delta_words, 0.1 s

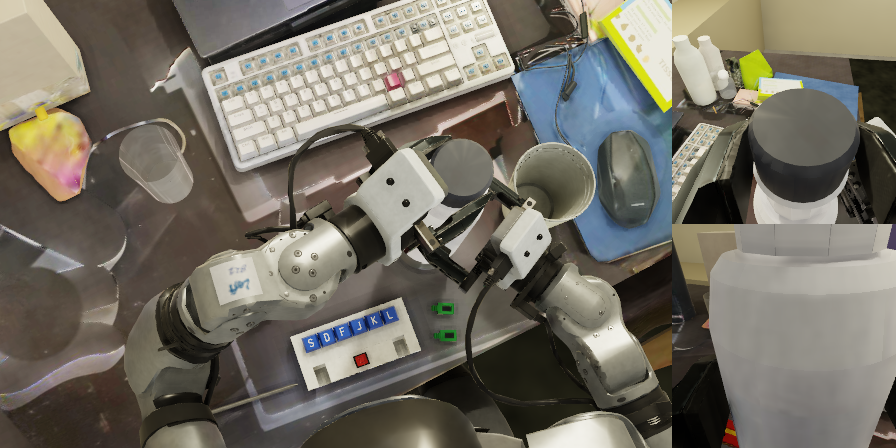R 102 809 189, -78 3 62, 62 2 78, 72. L 106 686 187, 79 27 55, 57 -1 -82, 53. Camera 984, 0 98 20, 100 0 0

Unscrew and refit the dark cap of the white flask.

R left 1 down 1 near 1 tipaway 0 close 12 L left 1 down 5 tipaway 0 close 23
